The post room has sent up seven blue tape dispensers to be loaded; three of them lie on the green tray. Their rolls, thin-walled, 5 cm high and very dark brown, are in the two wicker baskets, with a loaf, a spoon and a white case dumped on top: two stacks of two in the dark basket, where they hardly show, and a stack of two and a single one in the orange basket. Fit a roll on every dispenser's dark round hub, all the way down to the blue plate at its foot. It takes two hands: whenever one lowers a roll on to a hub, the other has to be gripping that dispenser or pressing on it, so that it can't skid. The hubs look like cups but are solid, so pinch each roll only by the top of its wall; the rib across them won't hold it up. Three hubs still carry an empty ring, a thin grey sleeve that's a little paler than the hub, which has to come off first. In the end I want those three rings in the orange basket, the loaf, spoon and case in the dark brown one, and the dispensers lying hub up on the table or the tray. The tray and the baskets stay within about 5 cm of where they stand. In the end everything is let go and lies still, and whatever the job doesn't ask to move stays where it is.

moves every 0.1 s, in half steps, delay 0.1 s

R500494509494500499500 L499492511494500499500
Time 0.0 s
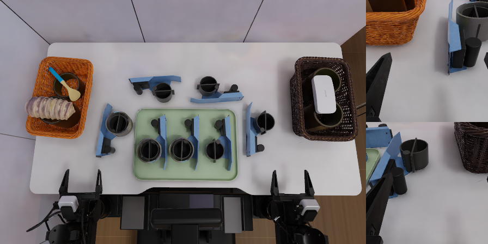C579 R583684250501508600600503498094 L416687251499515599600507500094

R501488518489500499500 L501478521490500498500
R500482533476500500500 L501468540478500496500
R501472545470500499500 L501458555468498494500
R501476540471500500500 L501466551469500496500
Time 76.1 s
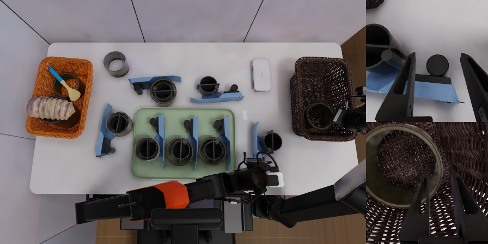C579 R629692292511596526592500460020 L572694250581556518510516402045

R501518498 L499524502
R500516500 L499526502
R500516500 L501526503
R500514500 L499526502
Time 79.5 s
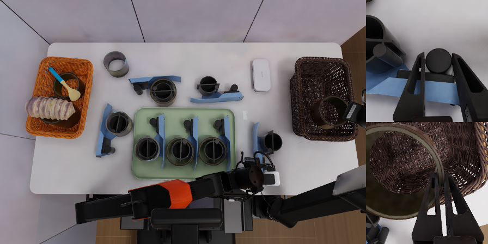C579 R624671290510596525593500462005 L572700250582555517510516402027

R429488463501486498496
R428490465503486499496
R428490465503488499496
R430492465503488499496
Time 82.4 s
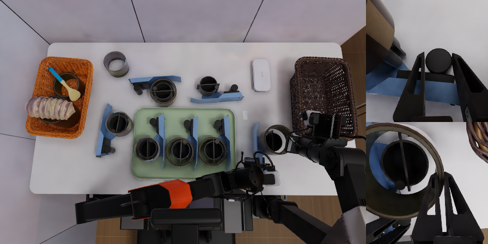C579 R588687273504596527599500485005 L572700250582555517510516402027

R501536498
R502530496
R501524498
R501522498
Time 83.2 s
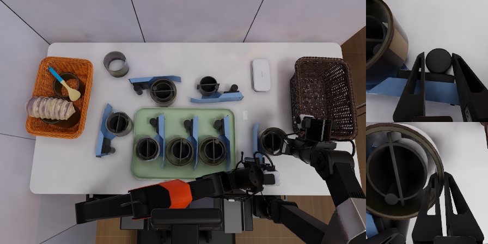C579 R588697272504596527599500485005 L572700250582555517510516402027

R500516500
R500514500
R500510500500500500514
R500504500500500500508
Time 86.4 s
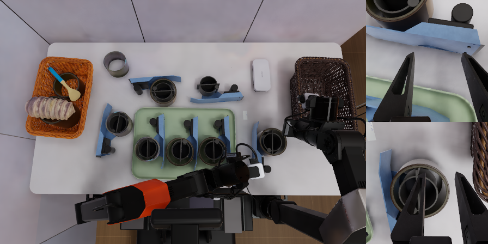C579 R585682288503594534599501489029 L553693255573565523520512403048

R485520575508496497512 L434454524497488492505
R484520577510496498509 L434456524497488492500
R487520576510496498512 L436458523499488493505
R485520575510496498508 L435460525499488493500
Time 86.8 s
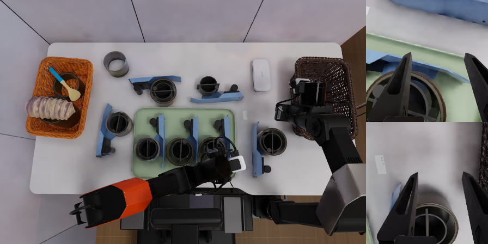C579 R582686302503591540600501491044 L539693260569567527528510404053

R485522575508496497512 L436460523499486493505
R484522577507496499509 L435460525499486493500
R486520577509496500513 L436460523499488493505
R486520577510494498509 L434464524497488492500
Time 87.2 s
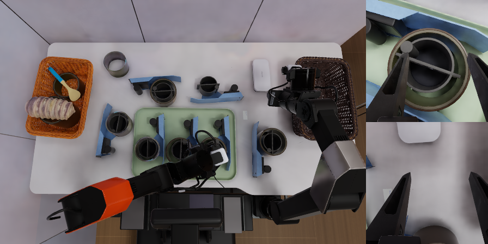C579 R579689316502589546600500494059 L525692264565570531536508407059

R485520570508494497510 L434466524497488492505
R486518564508496497507 L434466524498488495500
R488516554507496499508 L434466524498488495505
R490512546507498499505 L435468525499488493500
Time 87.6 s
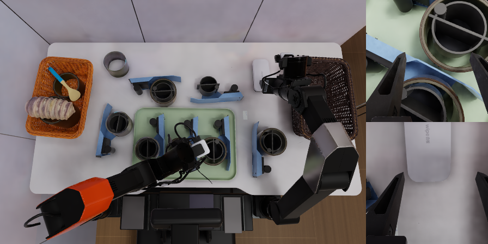C579 R576693328501586550600500497071 L511692269560572534544506410065

R493508539505498498505 L434470524501486494505
R492506532 L434470524500486496500
R494504526503498497500 L435470525500488496505
R496504522 L435470525501488494500
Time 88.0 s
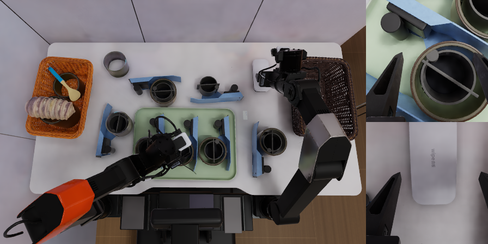C579 R575695335501585553600500498077 L497691273555575537552504415071

R498504519503498499500 L433472526500488496500
R498502519 L433472526500488496500
R497502516505498498506 L435472527500486496506
R497500516505498498506 L435474527502486496506
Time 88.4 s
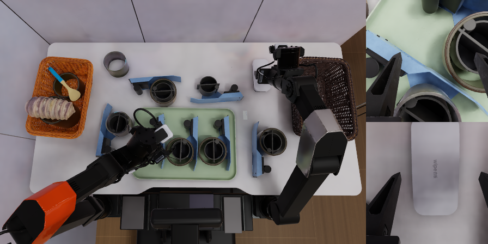C579 R574696338501584554600500498078 L483691277550578539559502419074

R497500516 L435474527502488496506
R496502514 L434476529502486496500
R498500510 L431476530502486496505
L432478528501486498500
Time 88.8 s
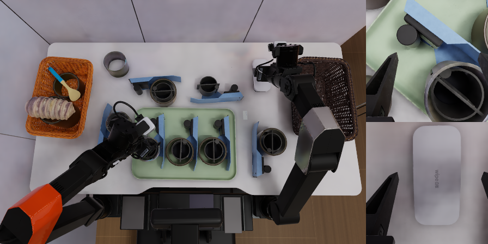C579 R574696341501583556600500499082 L470690281545580540566501425082

L434478529501486498505
L436478530503486497500
L442476530505488498500
L446478526505490498500
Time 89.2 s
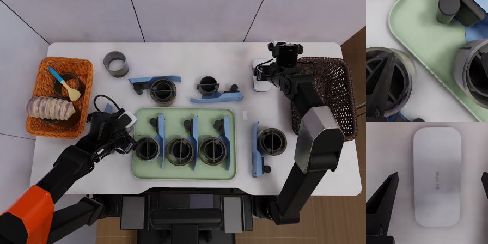C579 R574696341501583556600500499082 L456691284539583540572500430087

L458478524503490497500
L463480523503492497500
L473480520505494498505
L478482519505494498505
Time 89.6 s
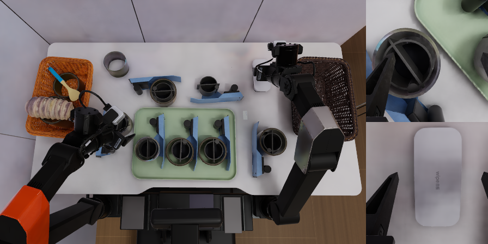C579 R573696341501583556600500499082 L447690287536584541576499435088

L483482517505498498500
L486484516505498498500
L488486516505498498500
L491486515505498498500
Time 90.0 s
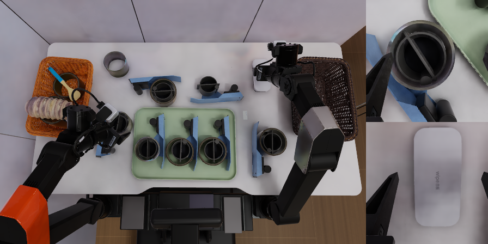C579 R573696341501583556600500499082 L443690288534584541578499437092

L491484515505498498500
L491484514505498498500
L493484515507500499500
L494486513507500499500
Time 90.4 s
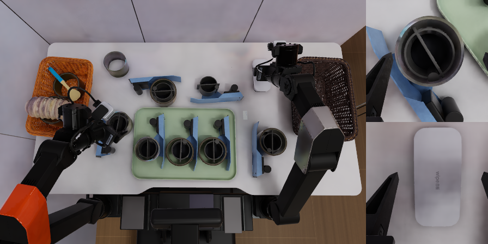C579 R573696341501583556600500499082 L440690289533585541579499439092

L499486513506500496500
L502486510506500496500
L505486509505502498500
L505484509507502499500
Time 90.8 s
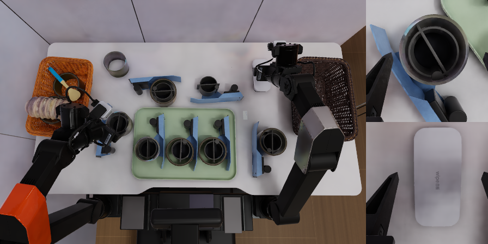C579 R573696341501583556600500499082 L439690289533585541579499439092

L506484511508502497500
L507484510508502497500
L503488508505502498500
L502492505
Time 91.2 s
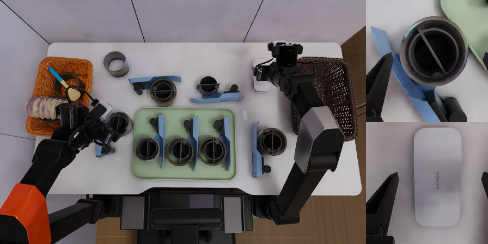C579 R573696341501583556600500499082 L439689290533584542579499439092

L501494503
hold
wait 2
R499512497 L501510503
R501522494 L502520505
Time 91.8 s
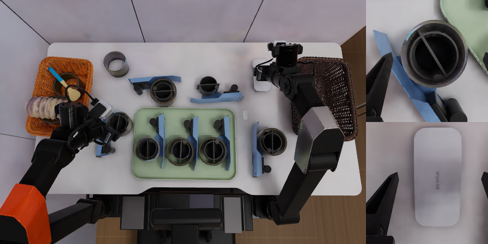C579 R573696341501583556600500499082 L440688291534584543579500438092

R500530491500498500500 L500526504
R499530493 L502530501
R500526496 L500528500
R499522497 L500526500
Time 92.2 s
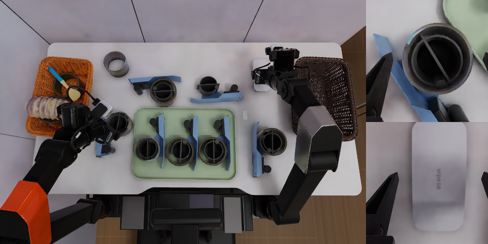C579 R573701340501583556600499500082 L440691292534583545579501438092

R499520497 L501524498
R500518500 L501522498
R500516500 L501522498
R500516500 L501522498
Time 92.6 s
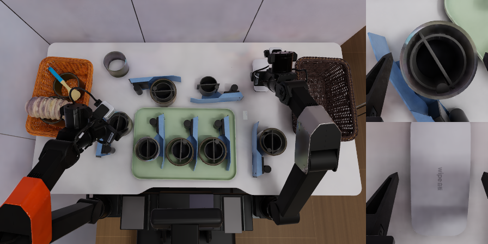C579 R573704340501583556600499500082 L440695292534583544579500438092

R500518500 L501520498
R500518500 L501518498
R500516500 L501512498
R500516500 L501508498
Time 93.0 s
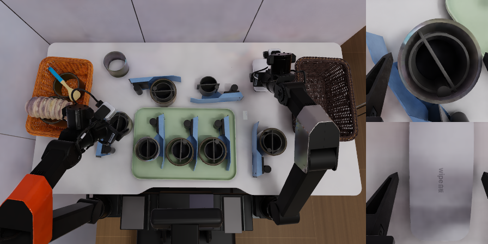C579 R573706340500583556600499500082 L440697292534583544579500438092

R500510500 L501506498
R500506500 L501506498
L501506498
L501504498
